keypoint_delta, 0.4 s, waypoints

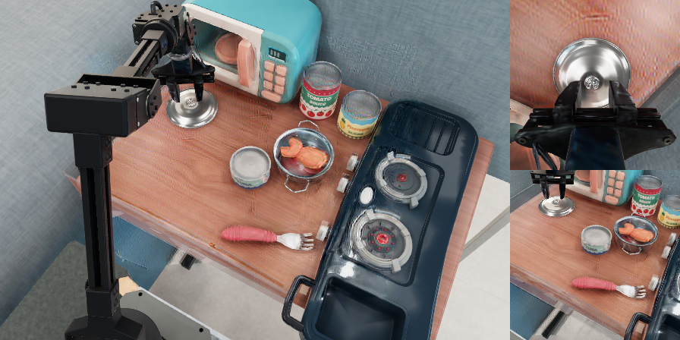R -118 572 501, 0 100 0, -100 0 -7, 29. Camera 610, 0 86 52, 100 0 0

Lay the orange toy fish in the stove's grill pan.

R591461442506500528494500478
